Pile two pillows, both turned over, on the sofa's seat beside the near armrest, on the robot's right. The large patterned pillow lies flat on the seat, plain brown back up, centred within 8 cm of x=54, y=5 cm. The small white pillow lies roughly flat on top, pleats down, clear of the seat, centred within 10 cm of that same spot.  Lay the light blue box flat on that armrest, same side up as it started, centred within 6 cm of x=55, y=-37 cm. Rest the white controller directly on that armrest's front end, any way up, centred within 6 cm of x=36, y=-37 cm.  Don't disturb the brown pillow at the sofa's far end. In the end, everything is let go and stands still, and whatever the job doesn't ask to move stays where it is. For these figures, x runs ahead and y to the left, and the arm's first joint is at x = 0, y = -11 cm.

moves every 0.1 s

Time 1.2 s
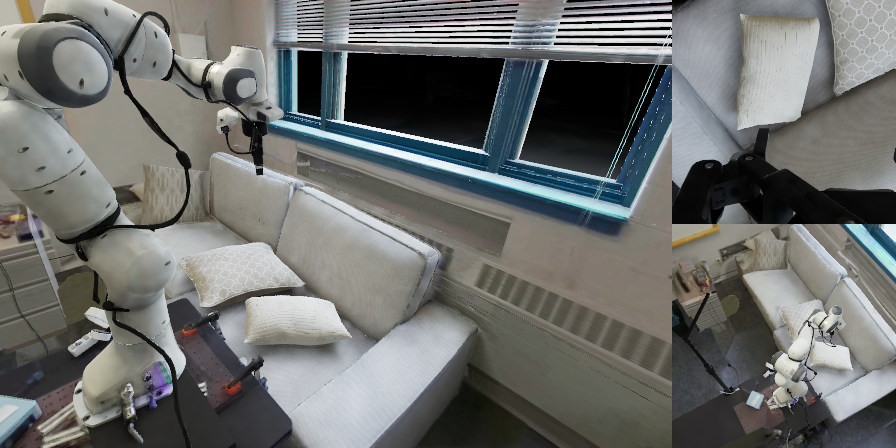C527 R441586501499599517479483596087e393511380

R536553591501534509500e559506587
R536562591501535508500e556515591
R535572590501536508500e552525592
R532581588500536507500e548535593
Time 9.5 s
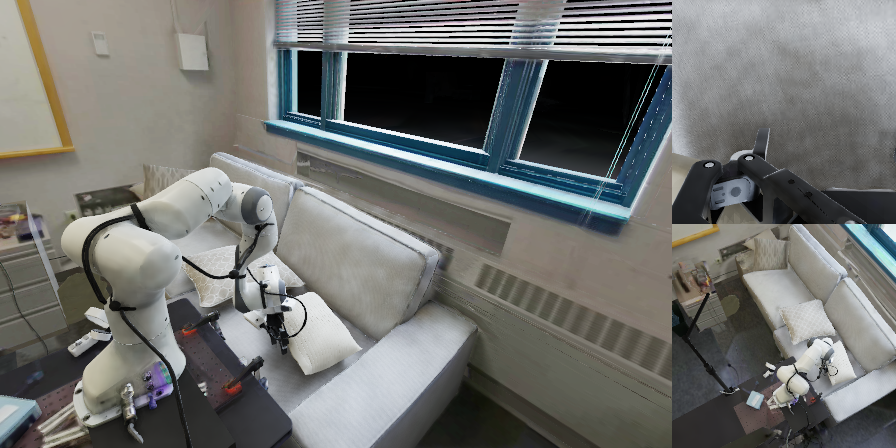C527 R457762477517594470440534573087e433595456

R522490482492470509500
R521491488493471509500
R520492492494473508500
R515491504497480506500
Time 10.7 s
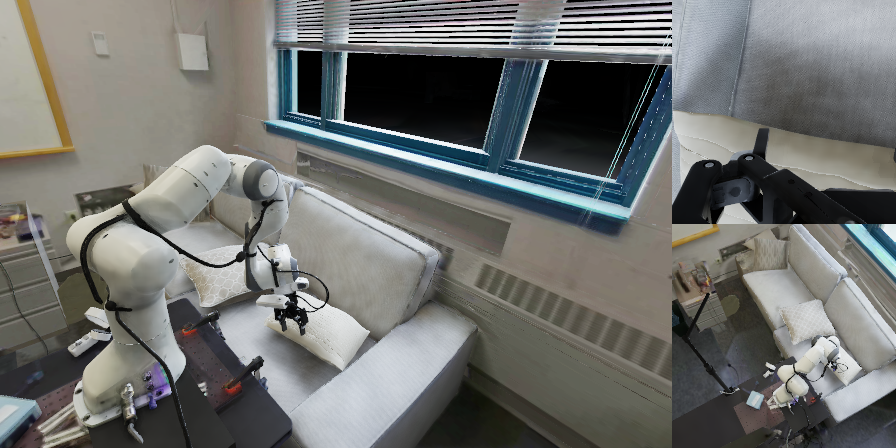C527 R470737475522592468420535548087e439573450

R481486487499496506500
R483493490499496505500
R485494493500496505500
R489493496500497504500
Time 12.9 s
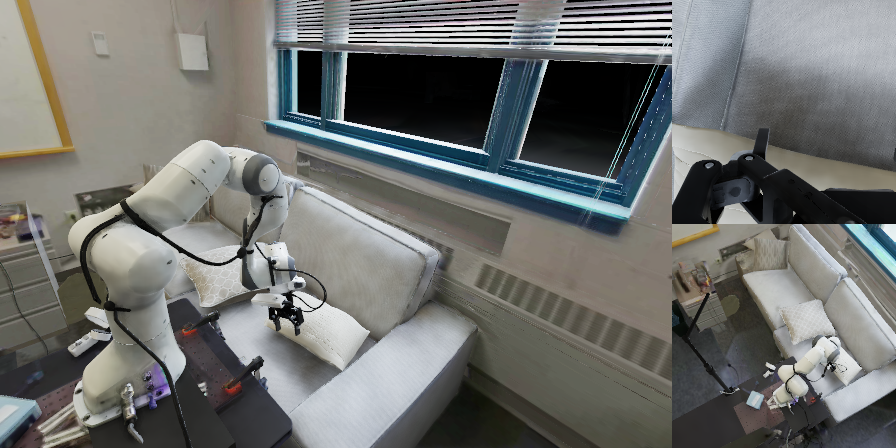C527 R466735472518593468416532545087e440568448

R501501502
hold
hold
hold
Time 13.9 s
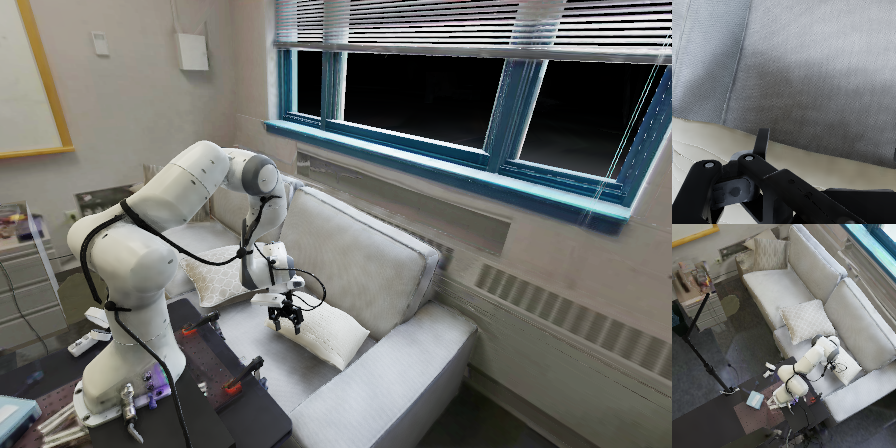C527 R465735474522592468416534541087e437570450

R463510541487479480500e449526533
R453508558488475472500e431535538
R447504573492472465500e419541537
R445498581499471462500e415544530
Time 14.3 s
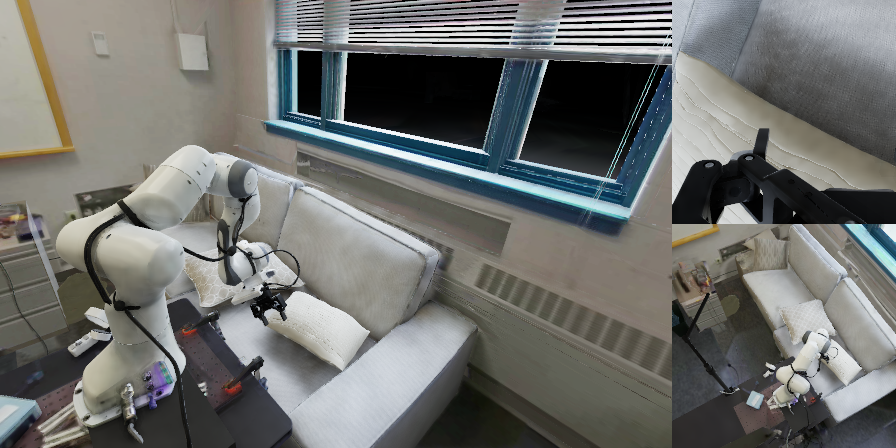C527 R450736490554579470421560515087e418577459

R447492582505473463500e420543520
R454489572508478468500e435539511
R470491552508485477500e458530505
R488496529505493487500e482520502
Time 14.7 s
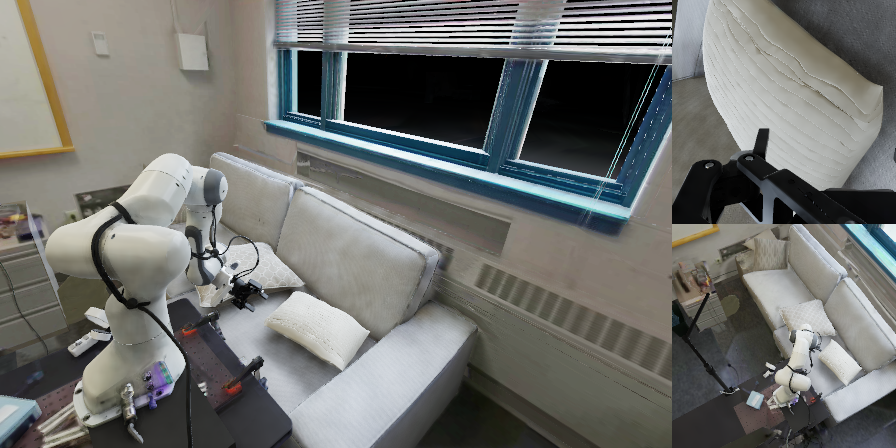C527 R433733511581558493442581504087e396586464

R503500511502499494500
R511501502
R510500499
R508500498
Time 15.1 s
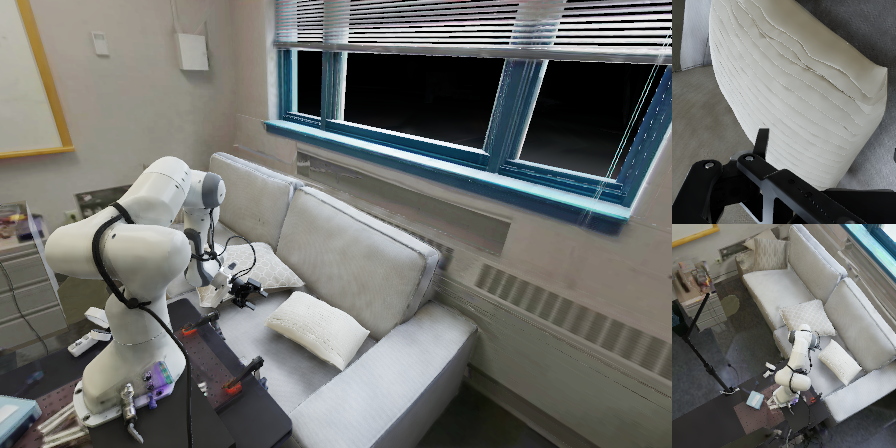C527 R434733513583556495445583506087e395589464

R505500497
R502500497
R500501497
R498501498
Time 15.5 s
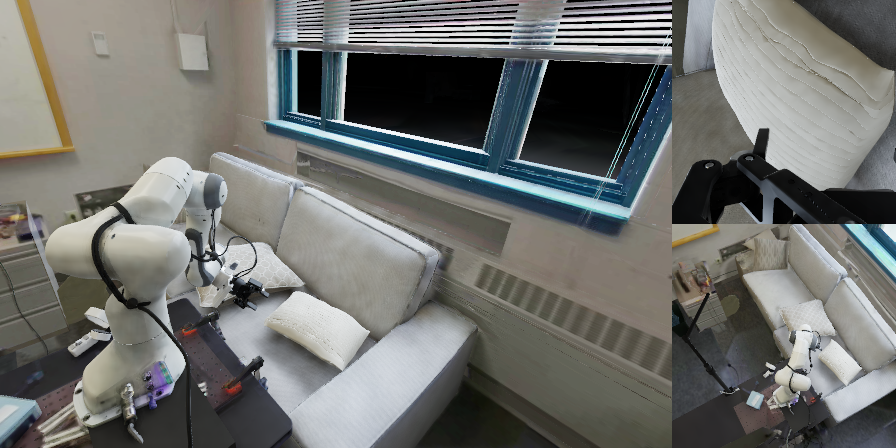C527 R435733512583555493445583506087e396589464

hold
hold
hold
hold
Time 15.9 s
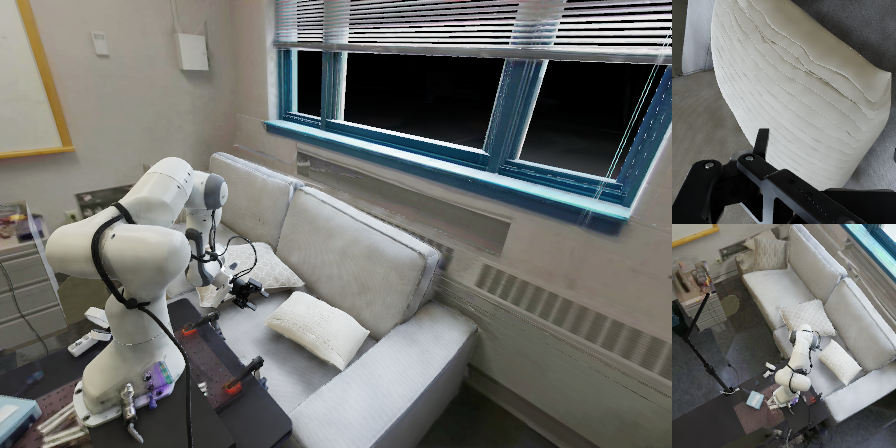C527 R435733512583556493445583505087e396589464

hold
hold
R504514498499498494500
R507528497499496488500
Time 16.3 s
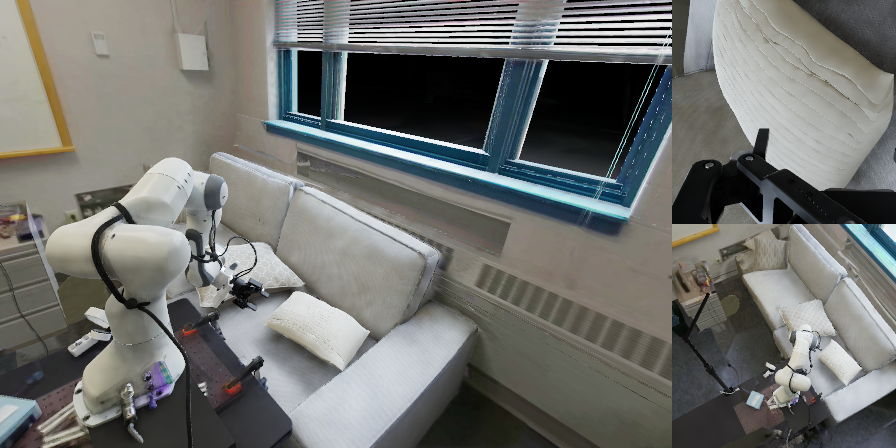C527 R436734512584554493446584504087e396591464

R506529498499495488500
R507536500500494485500
R511537503501493483500
R516532507502494484500
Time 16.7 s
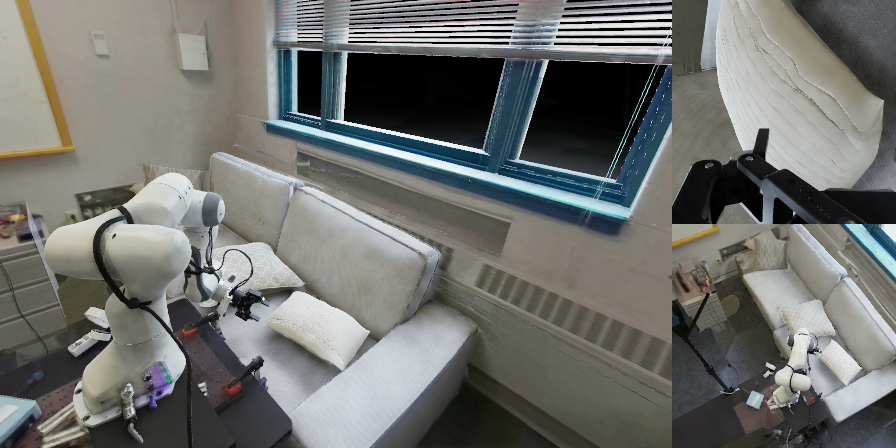C527 R438744509590543494457590499087e393605462

R519528509503494487500
R523520510503496491500
R526513511503497494500
R526507512503498497500
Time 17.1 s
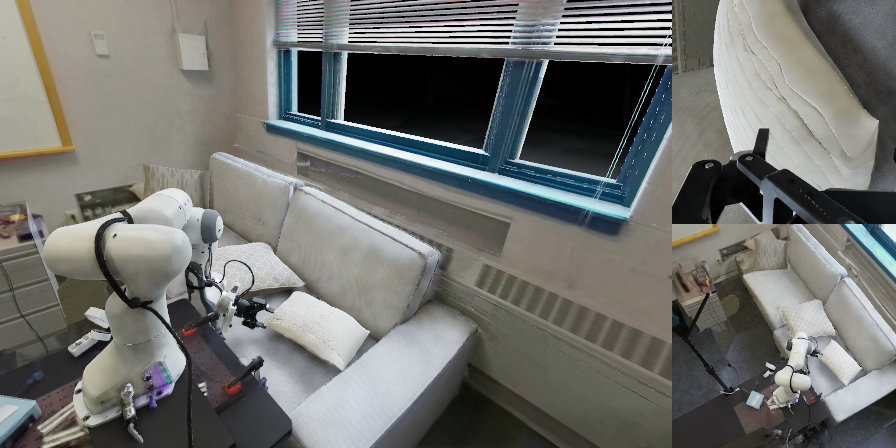C527 R445750508594535497465594499087e392617459

R523504511502498498500
R519504509
R513504508
R510505507
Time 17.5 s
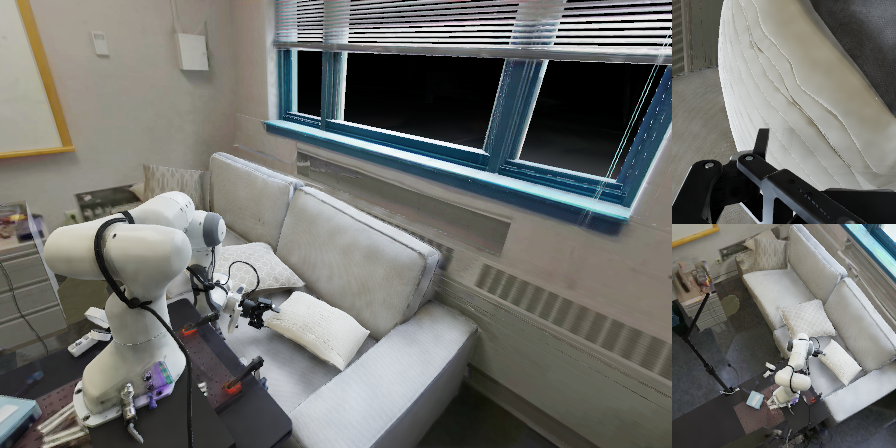C527 R450750509594533497467594499087e393620459

R509506507501497501500
R509506507501497502500
R510507507501497502500
R511507507501498502500
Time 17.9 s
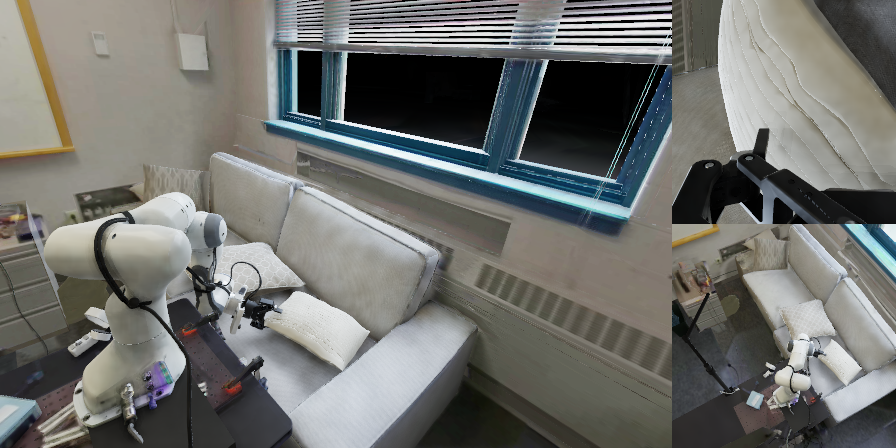C527 R453751509594533497467595499087e394620459

R510506507502498502500
R507506507501498502500
R504505507501498502500
R502505507501498502500
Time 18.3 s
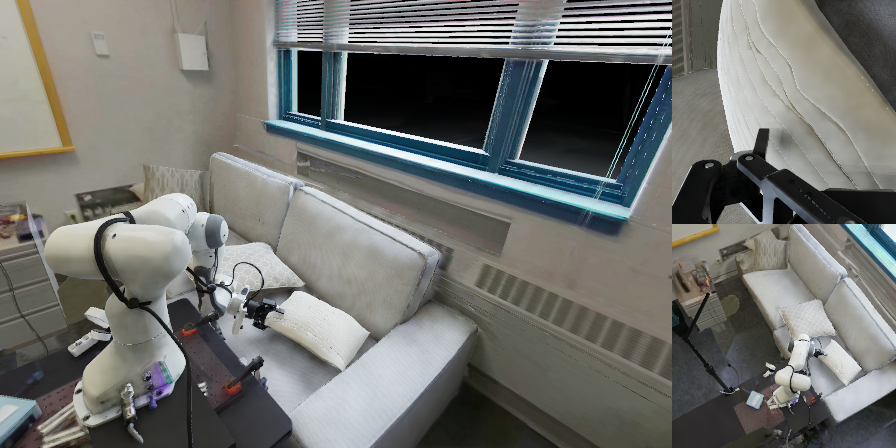C527 R455751509594533497467594500087e395621458

R501504507501498502500
R501504507501498502500
R501503505
R501502504
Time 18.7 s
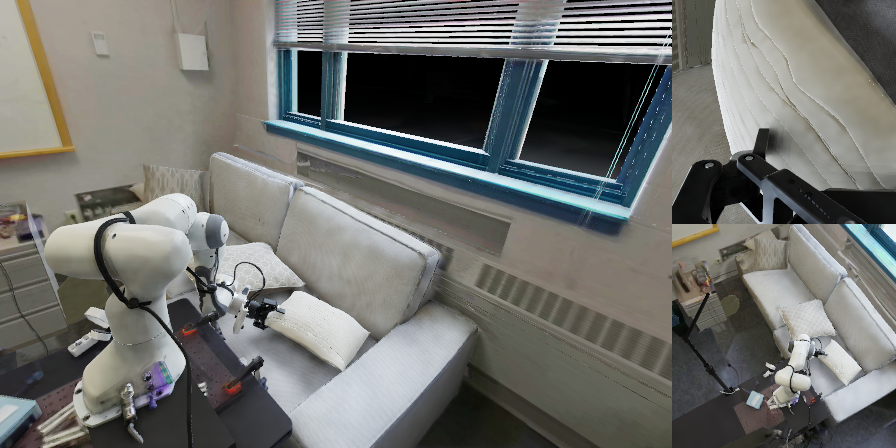C527 R455752511594534498466594500087e396621458

R500501502
hold
hold
hold
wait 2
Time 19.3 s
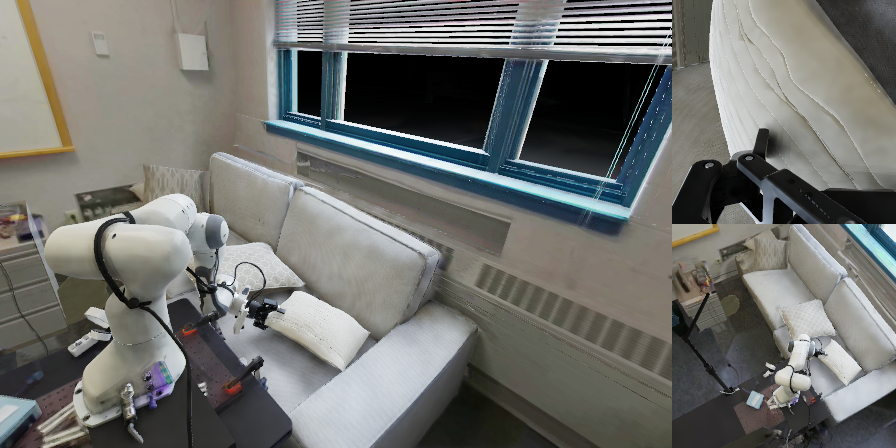C527 R455753511594535499465594500087e395621458

hold
hold
hold
hold
R500500499500500500460
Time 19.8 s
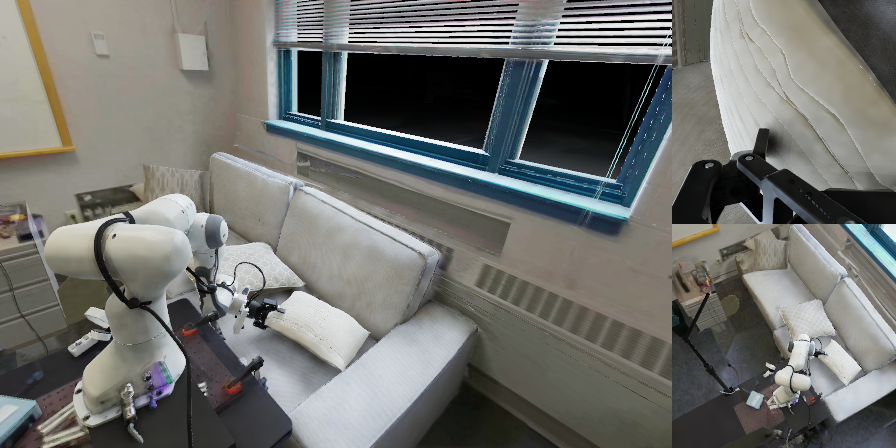C527 R455753511594534499466594500085e395621458

R500500499500500500460
R500500499500500500460
R500500498500500500460
R501500497500501500460
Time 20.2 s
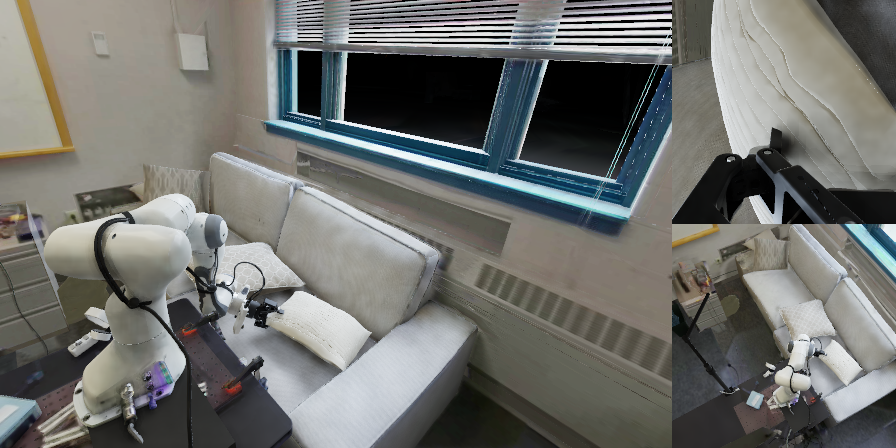C527 R455752512594534500466594499069e395621458

R501501497500501500460
R501501497500501500460
R501501497
R501501497
R501501497
R501501497
R501500497
R501500497
R501500497
R501500497
R501500497
R501500498
R501500498
R501500498
R500500498
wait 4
R495488498500500497490
R491476499500500493490
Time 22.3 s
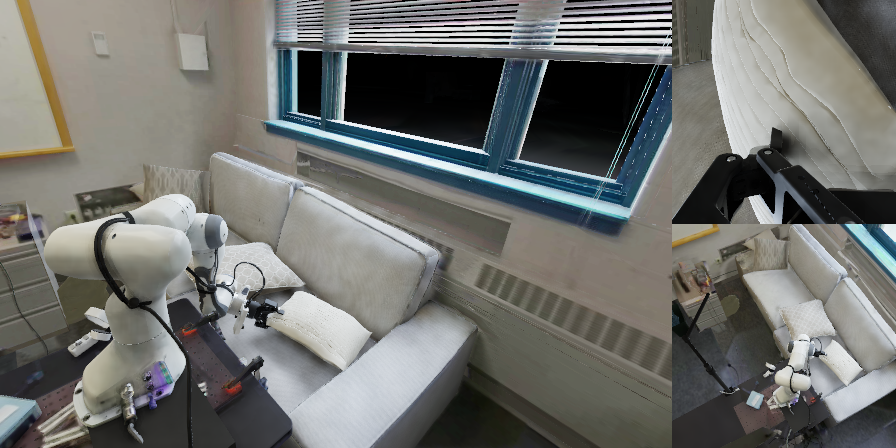C527 R455752511594534499466594499068e395621458

R487463499500500490490
R484451500501500488490
R482438501501500489460
R482429503501500491460
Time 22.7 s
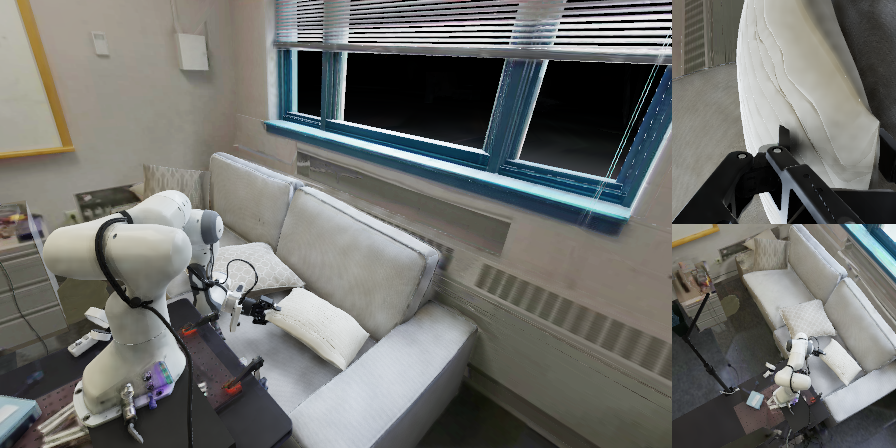C527 R452744510597526498474597499057e391617459

R481419504501499493460
R481411505501499495460
R484425505501498496460
R488443503500498497460
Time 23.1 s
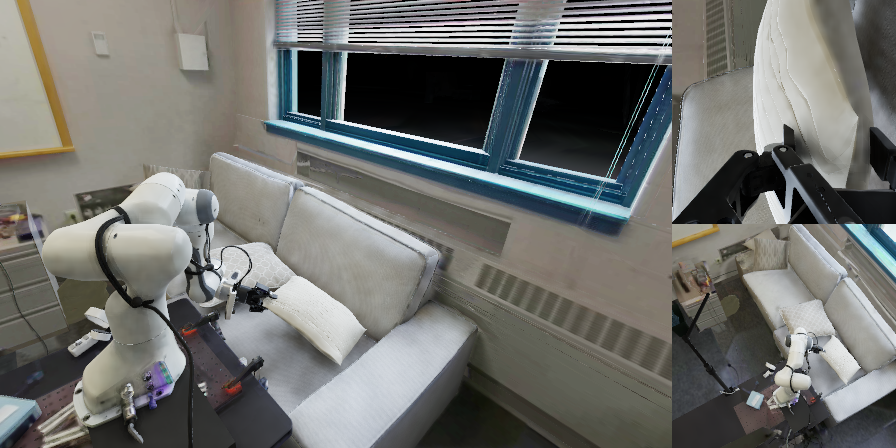C527 R448728511597524497476597500052e388603462

R491461502500497497460
R493474501500497496460
R494480503501497496490
R493482507501497496490
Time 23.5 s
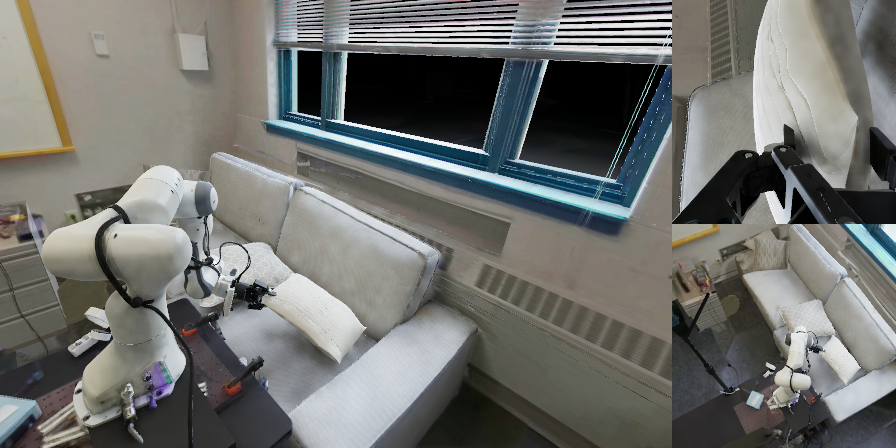C527 R448724509597523497477597499052e388597463

R494482509501497497490
R496484509501497497490
R499489507
R502495503
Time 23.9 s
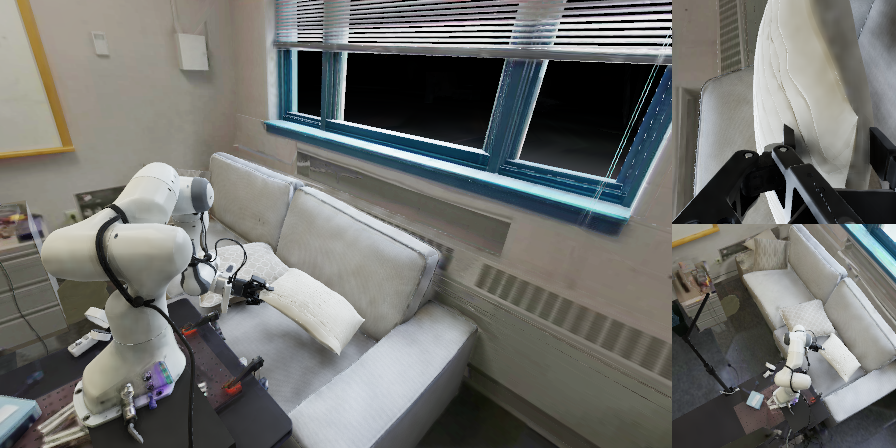C527 R445719511598521499479598500052e386595463

R504500501
R503503500
R502504500
R500504501
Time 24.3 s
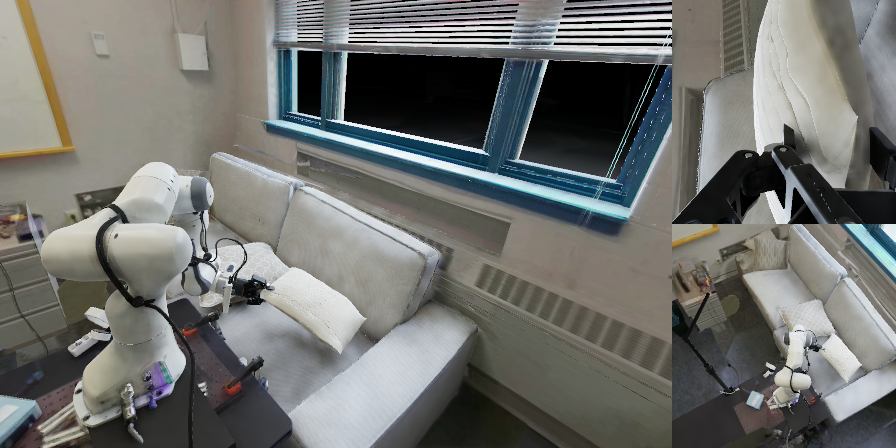C527 R446719511598520499480598500052e385594463

R500504502
R500504502
R500504502
R500504501
R500504501
R500504501
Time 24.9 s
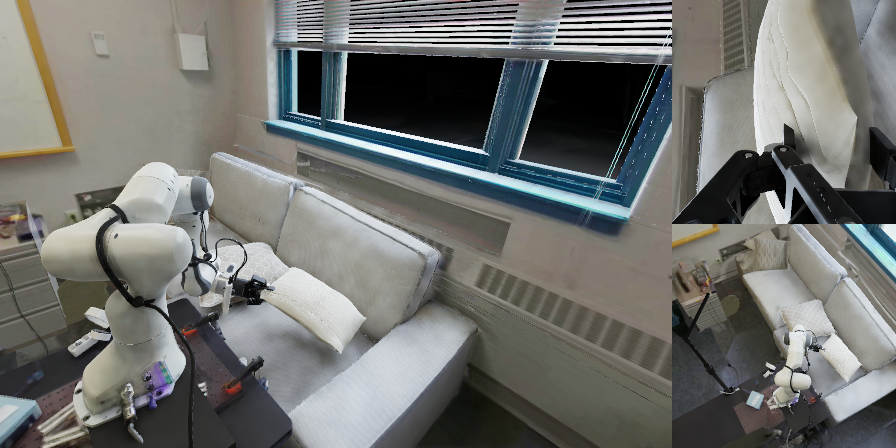C527 R446719511598520500480598500052e385594463

R499503501
R499503502
R499502502
R499502502
R500502501
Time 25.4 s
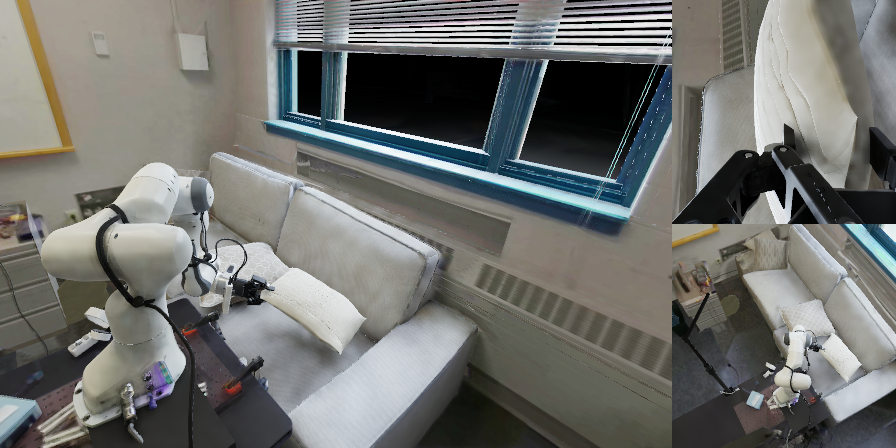C527 R446719511598520500480598500052e386595463

R511496492500503499490
R522490482499506497490
R533485474499508495490
R531484474499508495490
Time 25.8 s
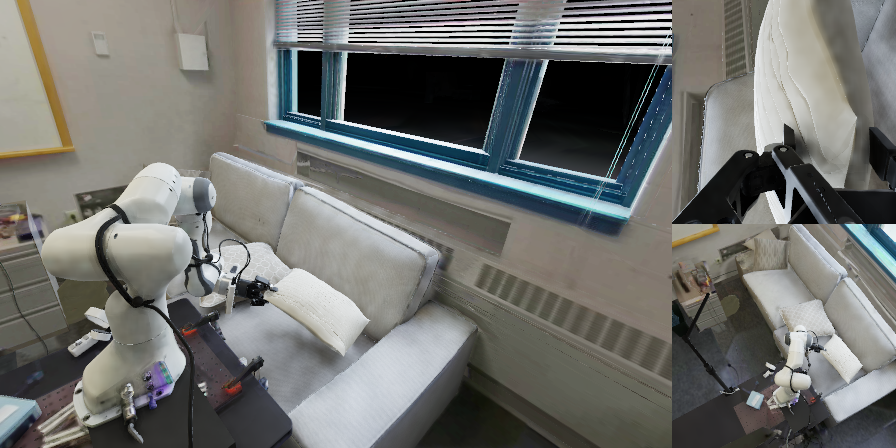C527 R451719509598519497481598500052e388595463

R533482470499507495490
R533481467499507495490
R536479464499507494490
R528480470500506495490
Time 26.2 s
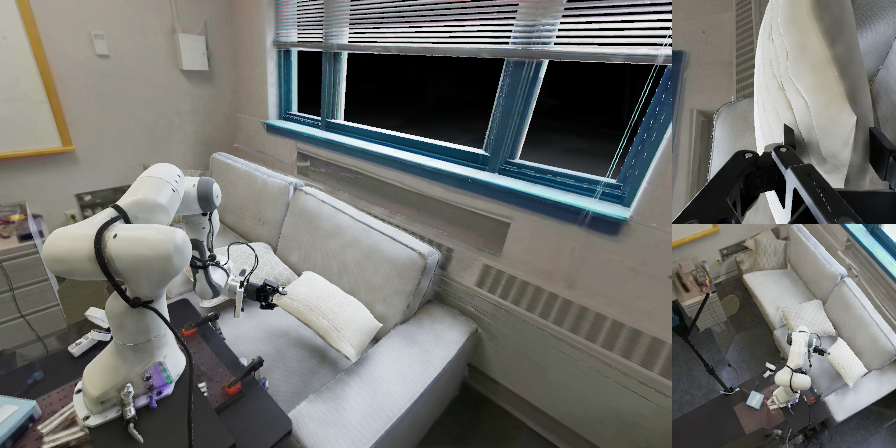C527 R462717502599515492486599501052e391595463

R530482471500504497490
R532484471500503498490
R537486469
R531488474
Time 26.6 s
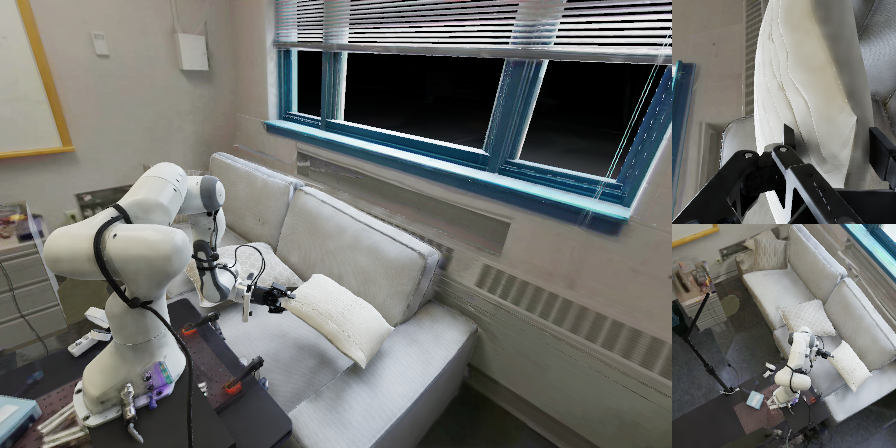C527 R471716495599511489489599501052e395594464

R533490473
R535490473
R538490471
R531490475
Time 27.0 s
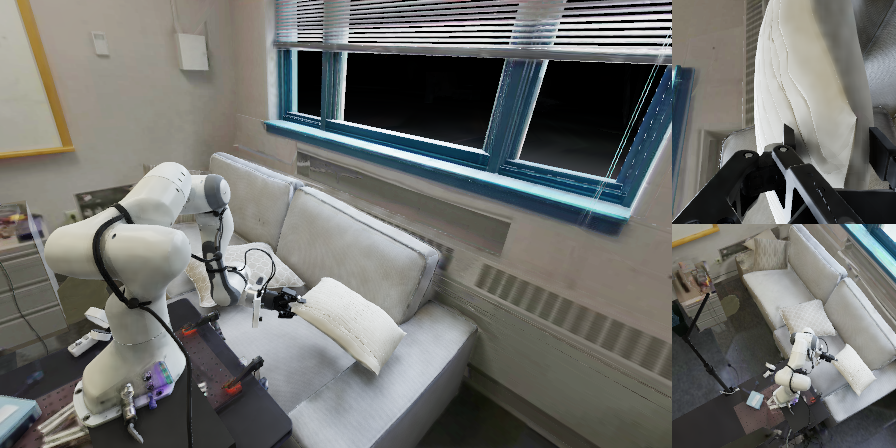C527 R482716489599511489489599501052e399594464

R532491474
R533491473
R537491471
R531491475
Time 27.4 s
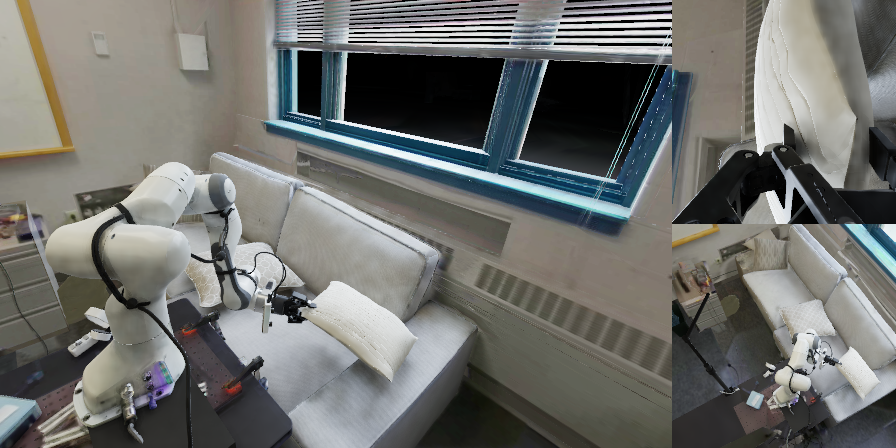C527 R492716484599511490489599501052e403593464

R533492473
R534493473500500502490
R538493470
R531493474
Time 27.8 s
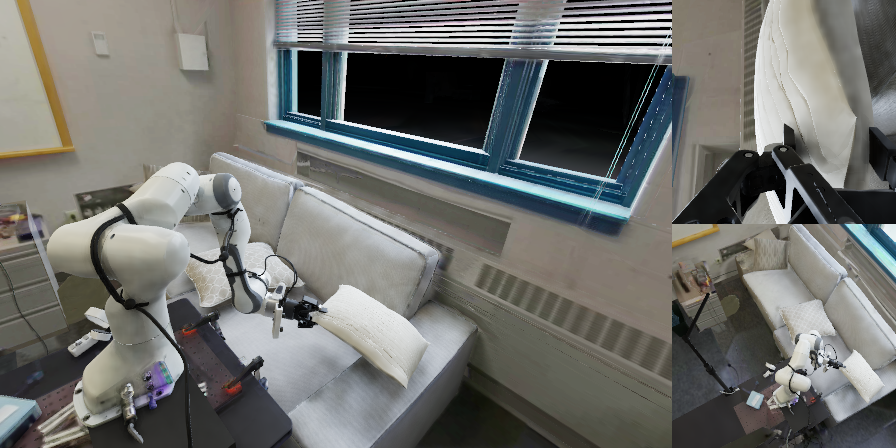C527 R503716478599512491488599501052e408593463

R532494472
R534495472
R538496470
R531497474
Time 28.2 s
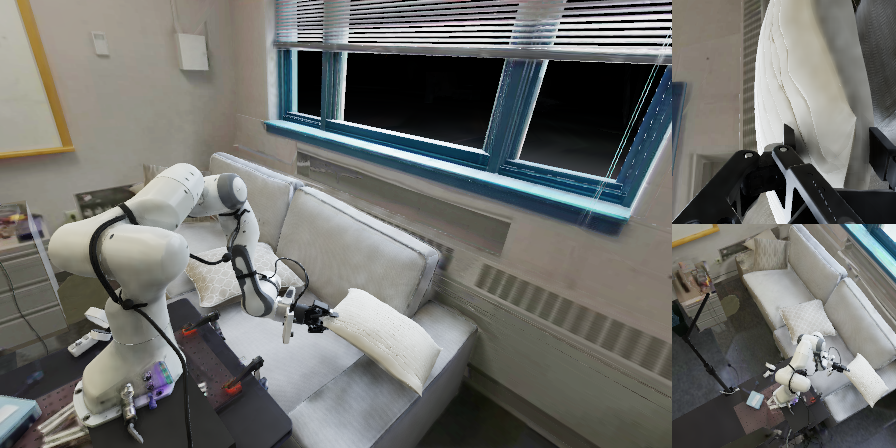C527 R513715472599512491488599501051e413593462

R532501473
R533504473
R530505477
R527512480
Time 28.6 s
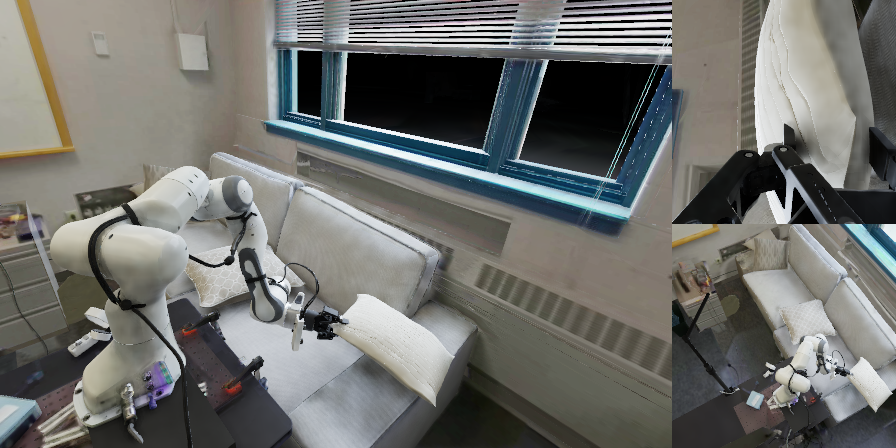C527 R522717465599512490488599500051e417596461

R522516484
R518518488
R513514492
R511512494
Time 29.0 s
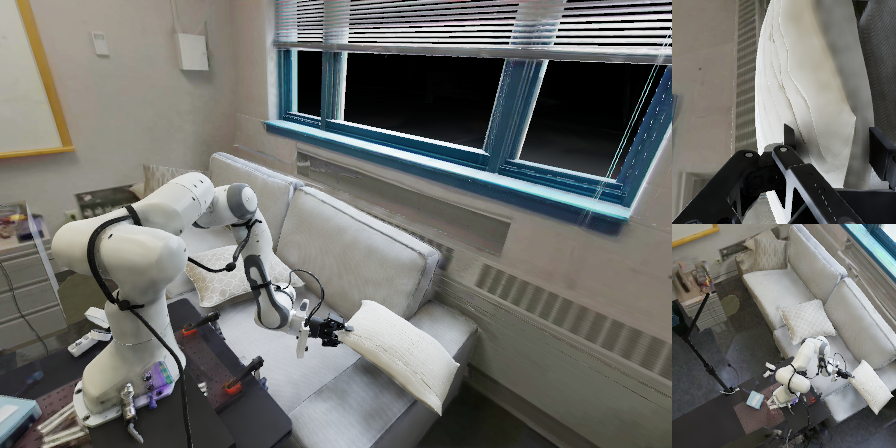C527 R525722462599513490487599500051e420600460

R509511495
R508510495
R508510495e514507495
R507511494e515507494
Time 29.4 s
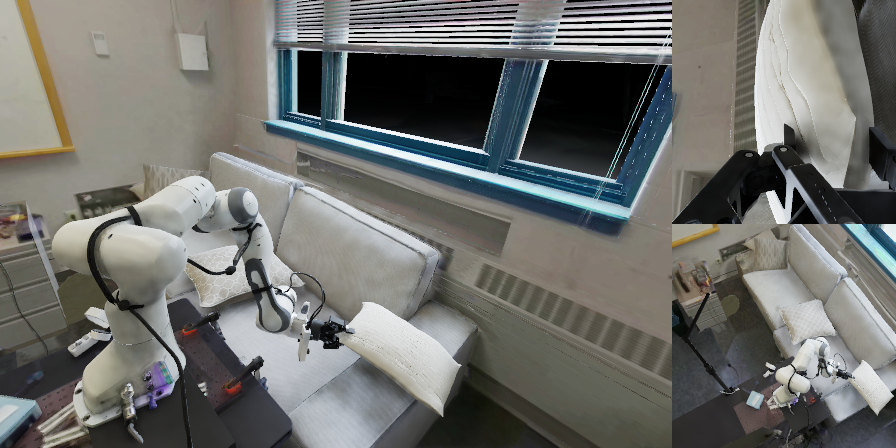C527 R527724462599512491488599500051e421603460

R506513493
R504515493
R502514493
R501512494
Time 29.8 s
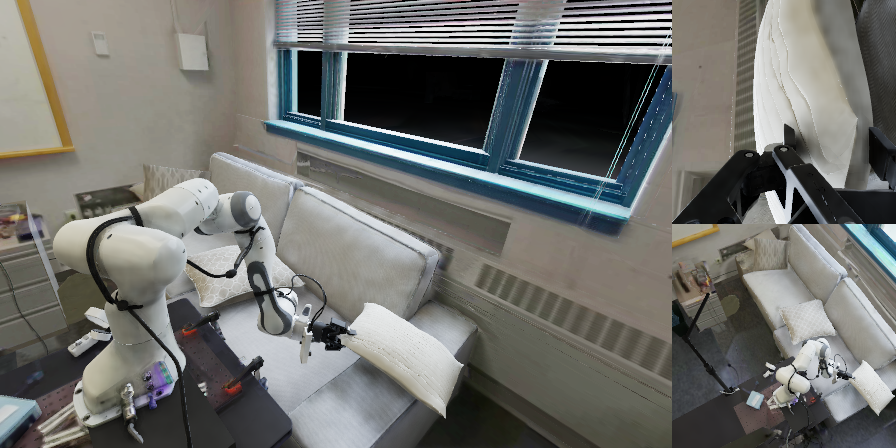C527 R528725462599511491489599500051e423605459

R500510494e512502495
R500509494e512500496
R500508494
R500507494
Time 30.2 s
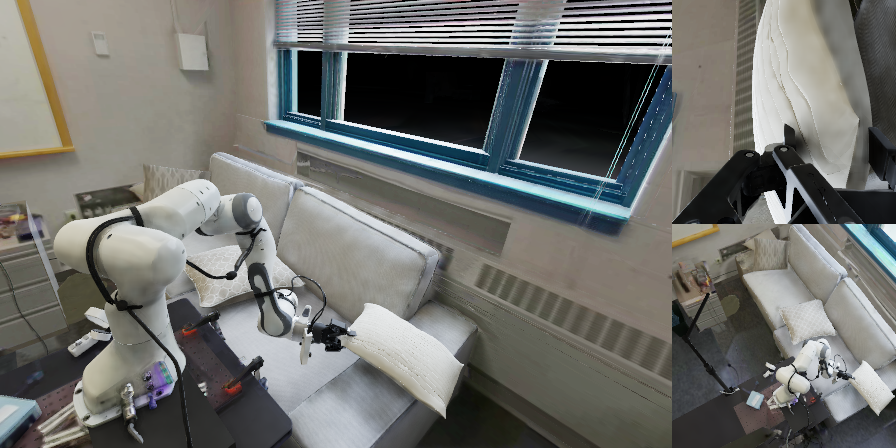C527 R528726462599511491489599501051e424606458

R500506494
R500504495
R499502497
R499501498
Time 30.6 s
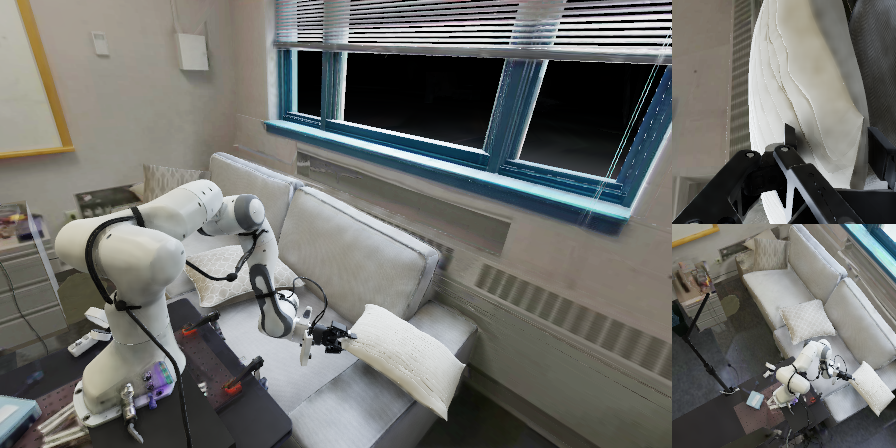C527 R528728460599512490488599502050e426606458

hold
hold
hold
R499499500499500500537
R499499500499500500537
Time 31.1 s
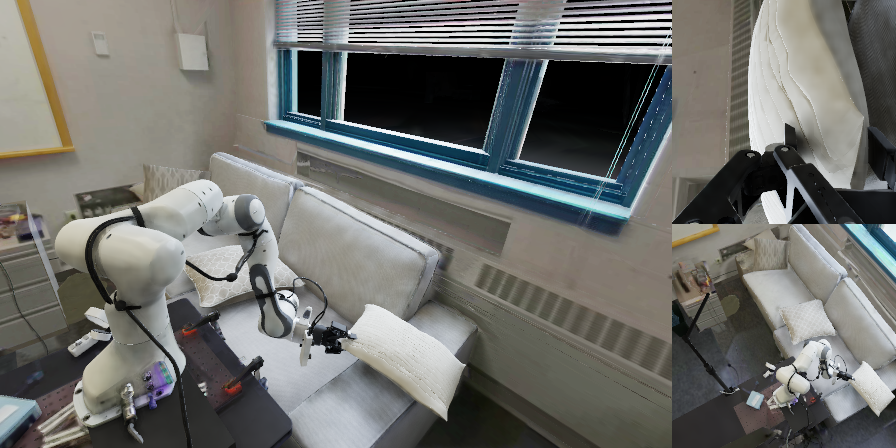C527 R528728460599512490488599502054e426606458

R499499500499500500537
R500498501499499500529
R501497501500499500520
R501497501500499499511
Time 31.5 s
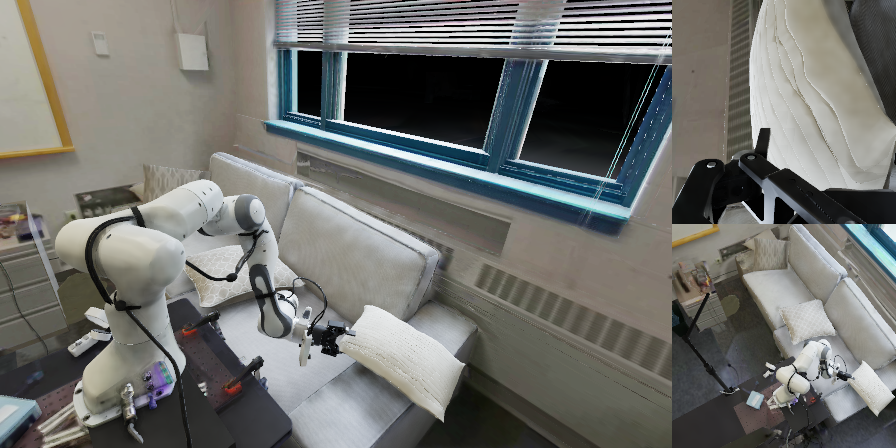C527 R528728460599513490487599501086e426606458

R501497500
R501497500
R501497500
R501497500
R500498500
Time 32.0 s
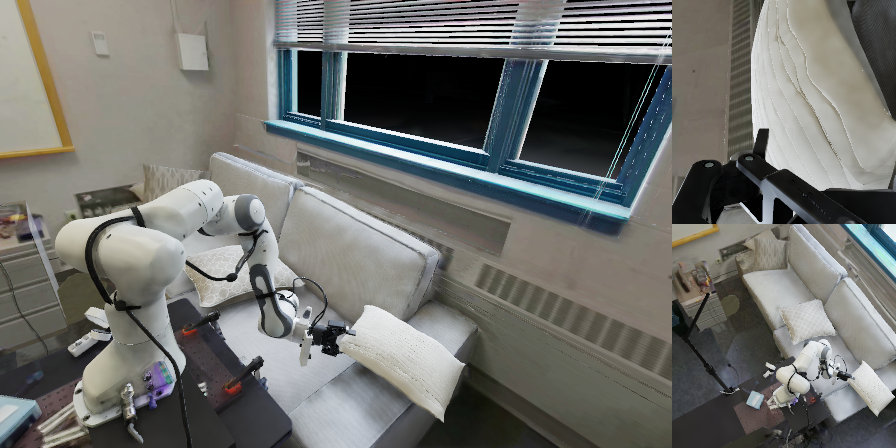C527 R528728460599513490488599501087e426606458

hold
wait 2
R484496502500504500500
R469494503500507500500
R461492503500510500500
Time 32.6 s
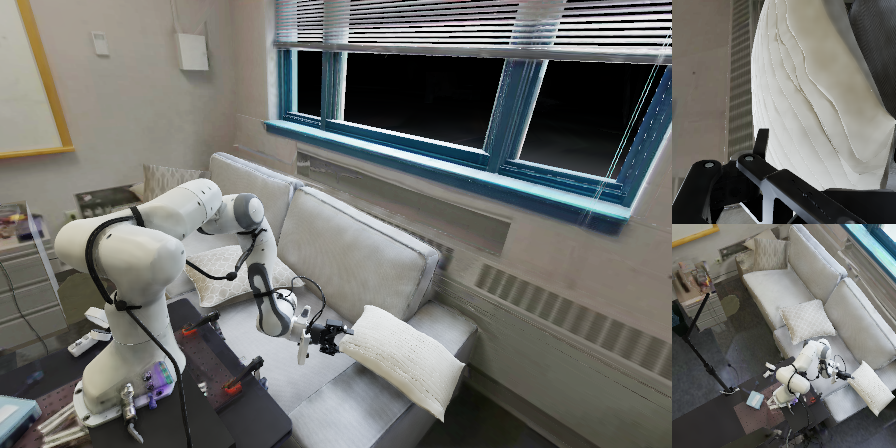C527 R525728461598513488487599502087e424604458

R454486504500511501500
R453481504500512502500
R460480501499511502500
R466464504500509507500
